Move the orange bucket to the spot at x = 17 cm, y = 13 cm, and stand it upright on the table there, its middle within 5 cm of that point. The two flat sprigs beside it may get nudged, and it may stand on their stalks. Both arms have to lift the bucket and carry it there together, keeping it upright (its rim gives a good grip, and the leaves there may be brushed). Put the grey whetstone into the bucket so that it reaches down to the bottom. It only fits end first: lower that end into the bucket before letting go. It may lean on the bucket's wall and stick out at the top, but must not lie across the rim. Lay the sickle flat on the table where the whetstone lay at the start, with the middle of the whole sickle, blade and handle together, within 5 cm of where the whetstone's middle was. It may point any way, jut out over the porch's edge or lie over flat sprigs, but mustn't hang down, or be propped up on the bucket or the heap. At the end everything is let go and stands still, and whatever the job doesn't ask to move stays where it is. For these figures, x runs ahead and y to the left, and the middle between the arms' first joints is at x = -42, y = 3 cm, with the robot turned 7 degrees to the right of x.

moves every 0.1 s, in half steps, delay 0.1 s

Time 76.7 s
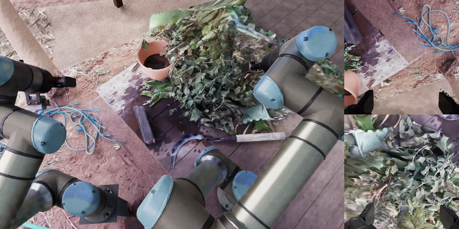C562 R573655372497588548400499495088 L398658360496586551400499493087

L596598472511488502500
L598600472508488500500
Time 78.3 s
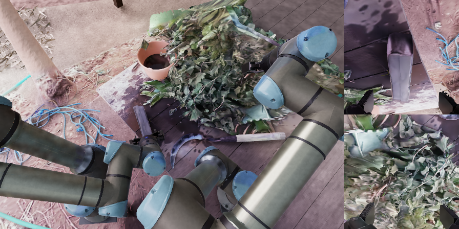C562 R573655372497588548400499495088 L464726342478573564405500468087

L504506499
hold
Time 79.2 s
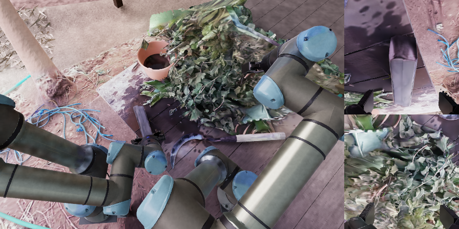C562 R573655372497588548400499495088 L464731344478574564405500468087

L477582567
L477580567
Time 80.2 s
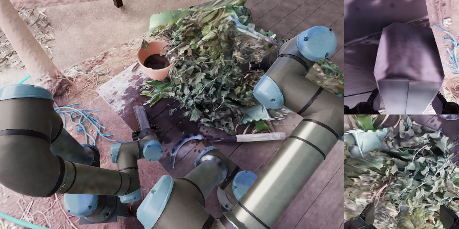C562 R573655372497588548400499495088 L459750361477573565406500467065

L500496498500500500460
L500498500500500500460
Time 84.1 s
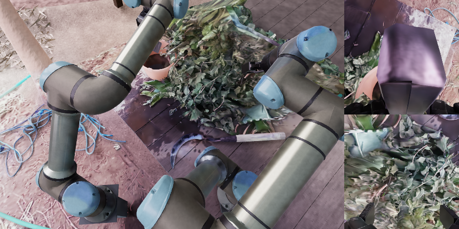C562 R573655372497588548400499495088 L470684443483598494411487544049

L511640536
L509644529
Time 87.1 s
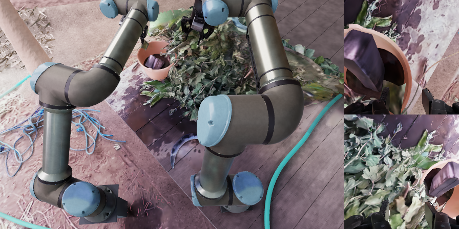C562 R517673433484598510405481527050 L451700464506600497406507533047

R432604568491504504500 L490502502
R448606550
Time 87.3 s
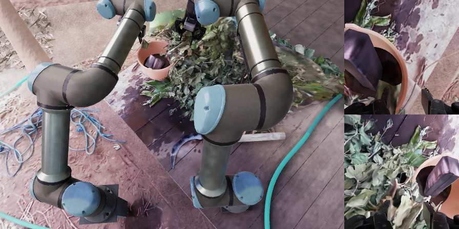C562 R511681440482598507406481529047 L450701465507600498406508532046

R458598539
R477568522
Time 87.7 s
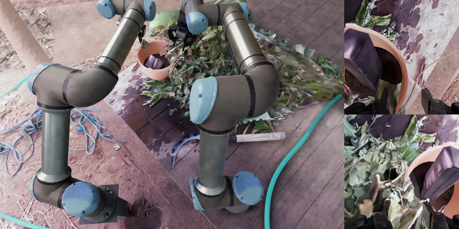C562 R504696446481598506407480530046 L450700465507600498406508532046

R496510501
hold
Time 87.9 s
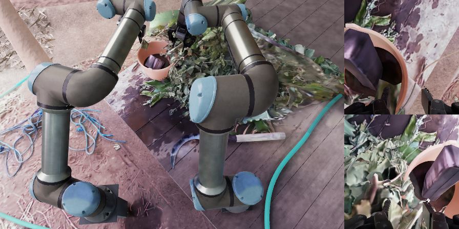C562 R504698447481598506407480530046 L450700465507600498406508532046

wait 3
R496520501 L501522498
R492536502 L503542497
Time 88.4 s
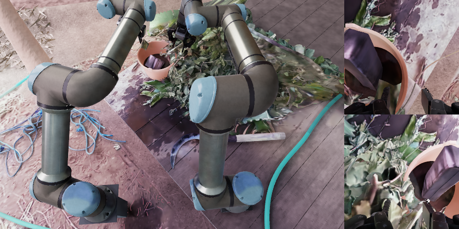C562 R503698447481598506407480530046 L450701465507600498406508532046

R487566505 L505574497
R485582506500502502500 L508586498500502500500
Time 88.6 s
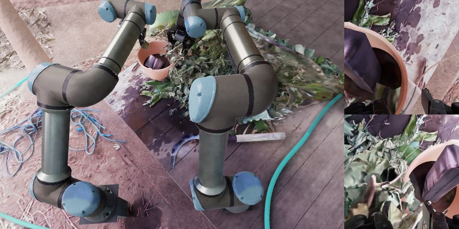C562 R503702447481598506407480530046 L450706464507600497406508532046

R483596506 L508592498
R483596504 L508584498
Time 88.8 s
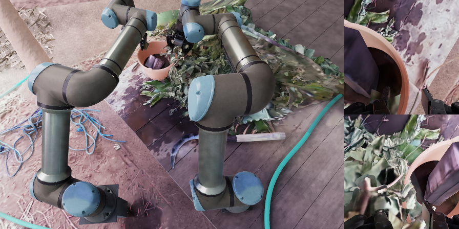C562 R501710447481598506407480530046 L450714464507600497406508532046

R484578504 L506554499
R488562503 L504530499
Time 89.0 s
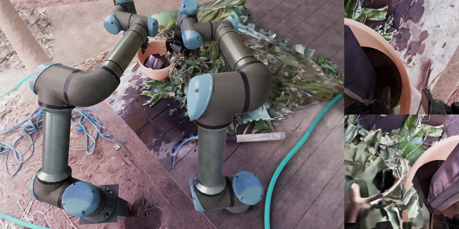C562 R500718448481598506407480531046 L451721464507600497406508533046

R493534504 L504508499
R496520501 L504508499
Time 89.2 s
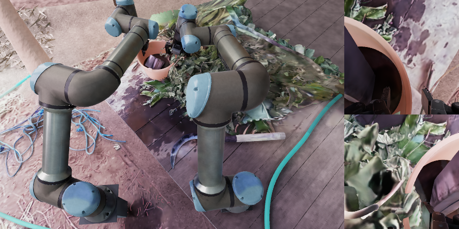C562 R499723448481598506407480531046 L451723464507600497406508533046

R498506500500500500460 L502504500500500502460
R500502500500500500460 L502500501500500502460
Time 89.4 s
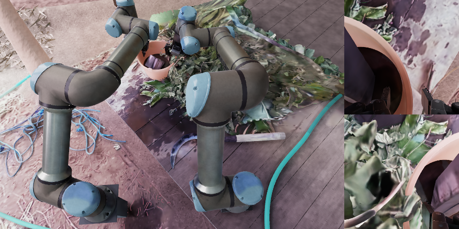C562 R499724448481598506407480531045 L451724464507600497406508533046

R500502500500500500460 L502500500500500502460
R500502500500500500471 L502500500500500500470
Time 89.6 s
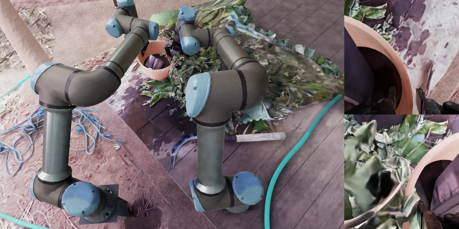C562 R498724448481598506407480531021 L451724464506600497406507533023

R500500500500500500487 L500500500500500500484
R502500500500500500495 L500496500500500500495
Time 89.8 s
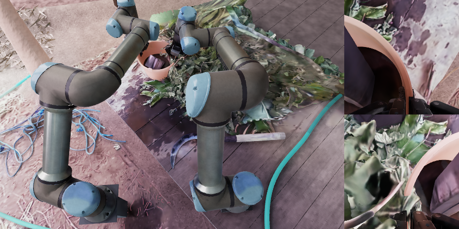C562 R498724448480598507407479531006 L451724464506600497406507533005

R502500500500500500495 L500496500500500500495
R502500500500500500495 L500496502500500500495
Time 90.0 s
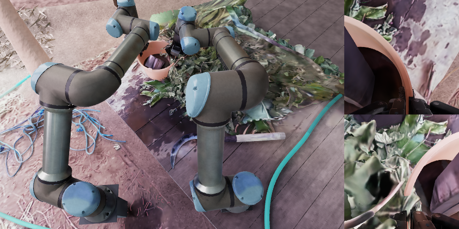C562 R498724448480598507407479531006 L451724464506600497406507533005

hold
hold
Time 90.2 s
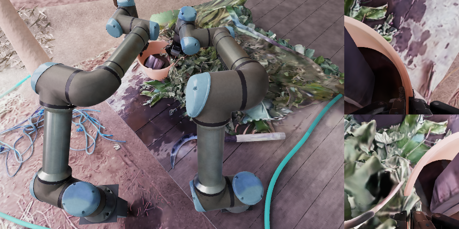C562 R498724448480598507407479531006 L451724464506600497406507533005

hold
hold
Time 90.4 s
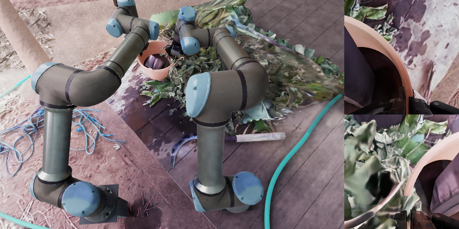C562 R498724448480598507407479531006 L451724464506600497406507533005

R502486500 L500484502
R500470500 L500468502
R500450502 L499450502
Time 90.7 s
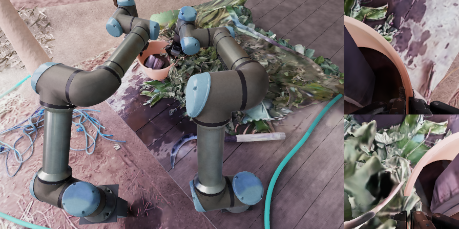C562 R498724448480598506407479531006 L451723464506600496406507533005

R501438504 L499438502
R501448504 L499448502
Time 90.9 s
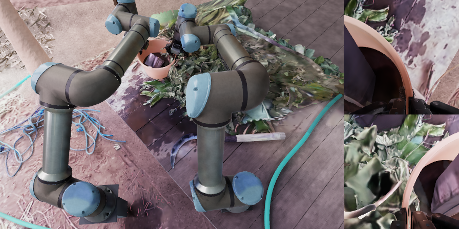C562 R498720448481598506407480531006 L451720464506600496406507533005

R500462502 L499462502
R500480502 L499480502
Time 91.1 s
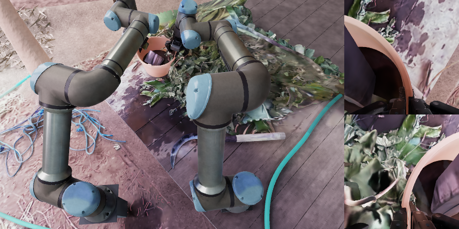C562 R498716448480598506407480531006 L451716464506600496406507533005

R500484502 L499488502
R500490502 L499492502
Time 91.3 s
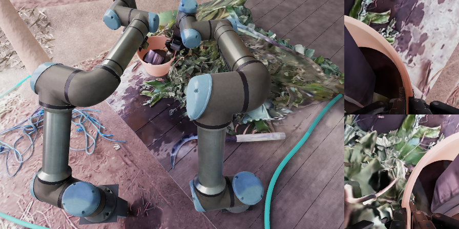C562 R498715448480598506407480531006 L451714464506600496406507533005

R500490502 L499492502
R500490502 L499492502
R500490502 L499492502
R500490502 L499492502
R500490502 L499492502
R489488490 L487490489
R478486477 L476488477
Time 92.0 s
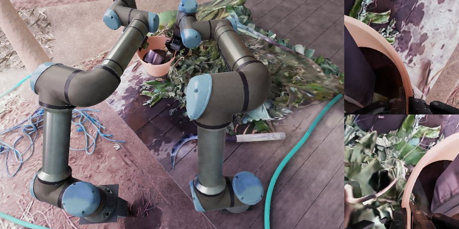C562 R498715448480598506407480531006 L451714463506600496406507533005

R453482452 L453484450
R442478438 L440480439
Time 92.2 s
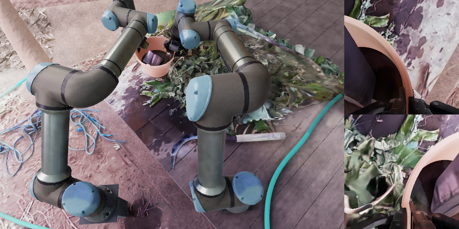C562 R496714445480598506407480531006 L449714461506600496406507533005

R428478423 L425480421
R427480421 L425480421
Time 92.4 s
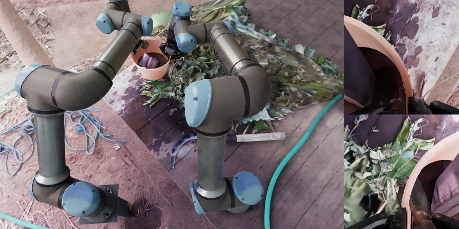C562 R490713439480598506407480531006 L443713454506600496406507533005

R424486418 L422486418
R426488417 L424490418
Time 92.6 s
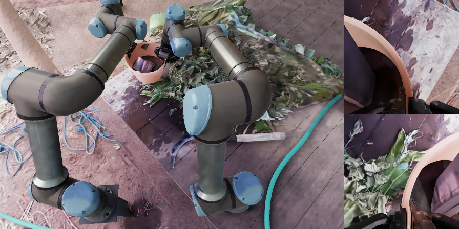C562 R484712431480598506407480531006 L437712447506600496406507533005

R424494418 L424496418
R424498418 L424500418
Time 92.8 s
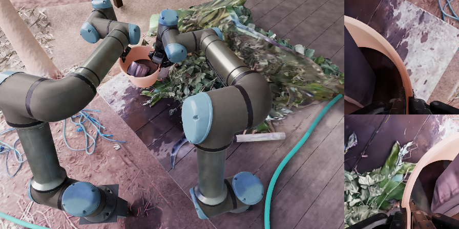C562 R477712424481598506407480531006 L430711439506600496406507533005

R427502421 L425504421
R430506422 L430508422
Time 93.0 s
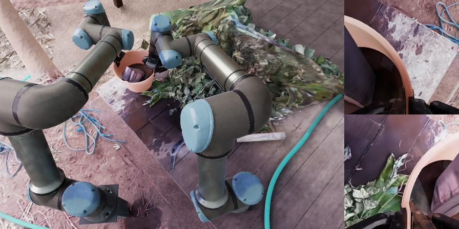C562 R470712416481598506407480531006 L423712432506600496406507533005

R447520441 L447520443
R461532460 L461534460
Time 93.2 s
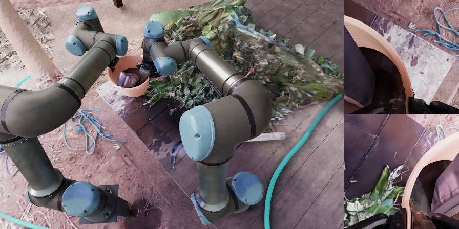C562 R464714409481598506407480531006 L417713425506600496406507532005

R484538483 L484540485
R490540494 L490540492
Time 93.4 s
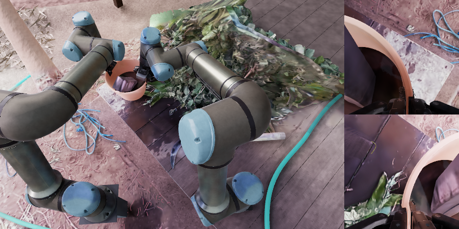C562 R462717406481598506407480531006 L414717422506600496406507533005

R499528502 L499528502
R498520500 L498522500
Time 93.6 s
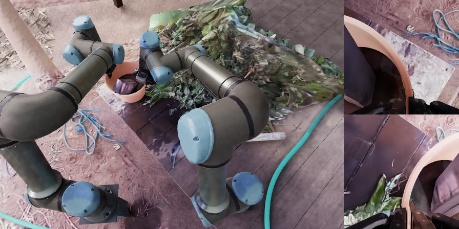C562 R461720406481598506407480531006 L414720421506600497406507533005

R498506500 L499508502
R498502500
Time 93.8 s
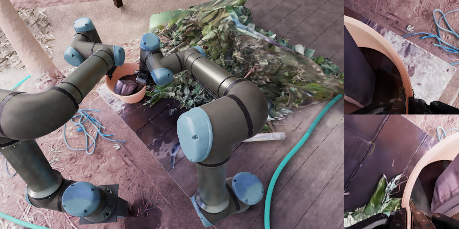C562 R461722406481598506407480531006 L414722421506600497406507533005

hold
hold
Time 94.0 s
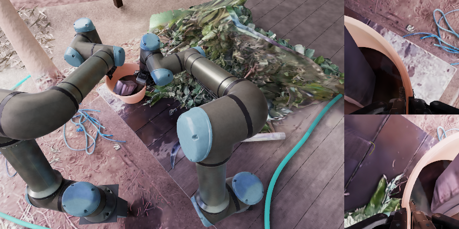C562 R461722406481598506407480531006 L414722421506600497406507533005

hold
R499498502500500500535 L499498502502500500535
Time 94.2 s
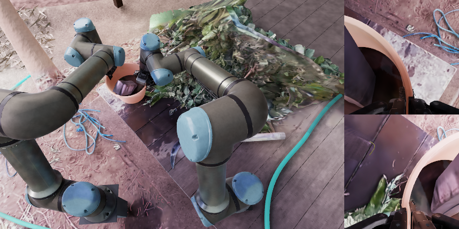C562 R461722406481598506407480531006 L414722421506600497406507533005

R499498502500500500535 L499498502502500500535
R499498502500500500535 L499498502502500500535
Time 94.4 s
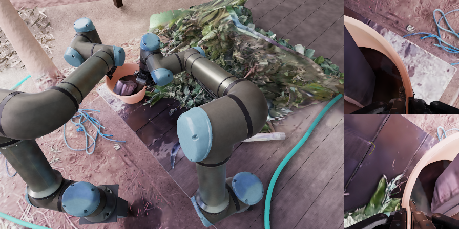C562 R461722406481598506407480531012 L414722422506600497406507533010

R500498500500500500522 L501500498500500500524
R504478499500500500509 L500482498498500500512
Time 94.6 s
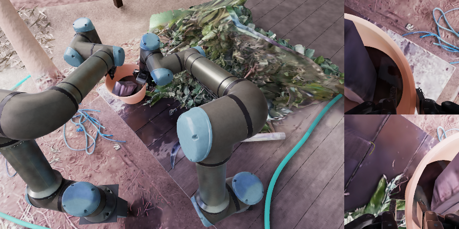C562 R461722406481598506407480531036 L413722422506600498406507533033

R508456498 L498462499
R519412493 L492420502
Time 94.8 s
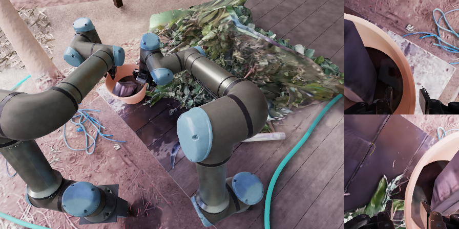C562 R461720405481598506407480531040 L414720421506600497406507533040

R531386490500504500500 L486394503501500498500
R560390469499518496500 L465376498502498491506
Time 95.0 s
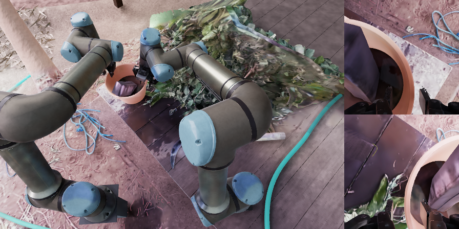C562 R463713405481598506407480531040 L413713422506600497406507533040

R585412451496534493500 L444380491503496485506
R612460429493548487500 L413400480505494476517
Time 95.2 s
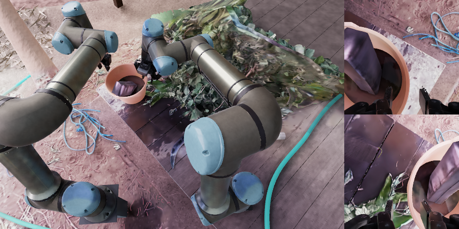C562 R468703402482598506409481536040 L410702421509600497406510532043

R619490422491556488500 L397418476505492470511
R624514416490560486500 L381436469506490466521
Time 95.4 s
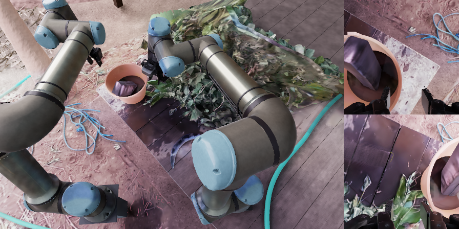C562 R478700396487599506415486550040 L402693419517599499406516530051

R622514417490560486500 L381440469506490464511
R624514418490558486500 L379442468506490464521
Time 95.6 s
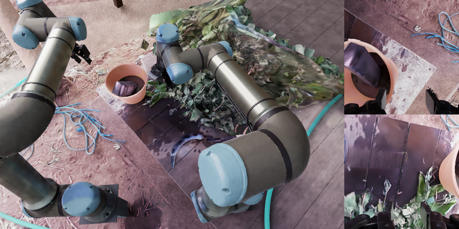C562 R489701388493600505425491566040 L391687417528596501408526528062

R624516416490560486500 L379442470506490464512
R624516416490560486500 L392452473505490470518
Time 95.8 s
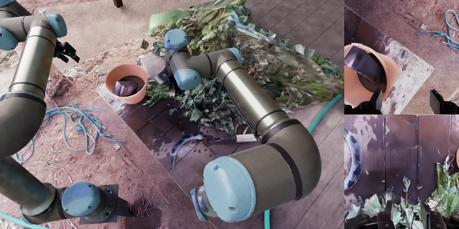C562 R501702381498600503438496579040 L381682414538592504410536526072

R622516417490560486500 L406460476504492474508
R620522417491556488500 L438474484502496483509
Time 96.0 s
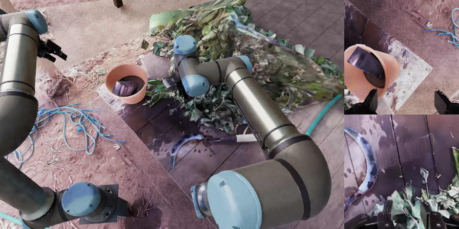C562 R512704373503600500454502589040 L371677411547588506414544524082

R618528418493554487500 L461484491501498487500
R613550421493546489500 L487496497
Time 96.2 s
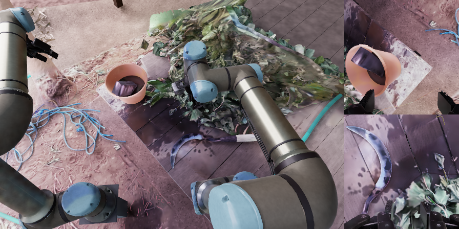C562 R522706366506600496471506596040 L365675410552585508416549523086

R605566425493538489500 L494500499
R593592434494526493500
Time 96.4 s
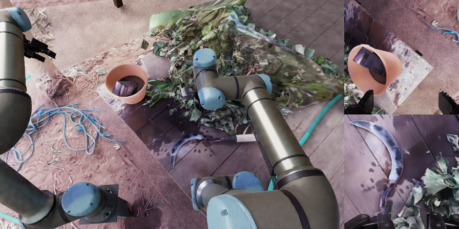C562 R532711359509599493485508599040 L364674409553584508417550523087

R582602441497518495500
R564604451500510498500
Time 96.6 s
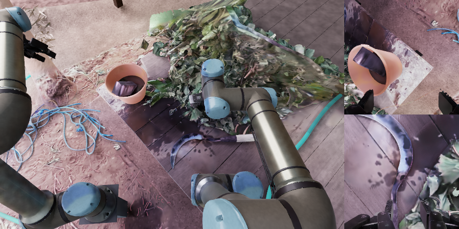C562 R541719353511599490493511599040 L364674409553584508417550523087

R554596460
R533566475
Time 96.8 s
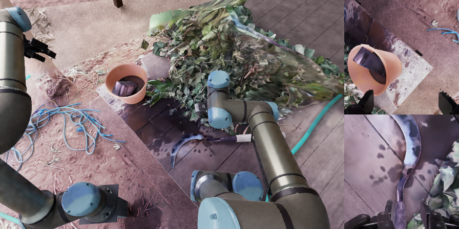C562 R546728348511599490496511599040 L364674409553584508417550523087

R521542485
R507516494
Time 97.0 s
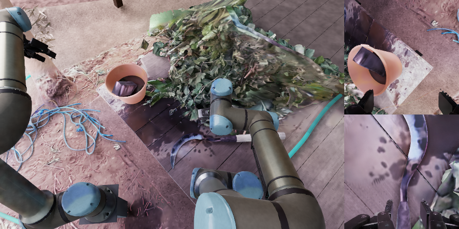C562 R549734346511599490497510599040 L364674409553584508417550523087

R503508497
hold
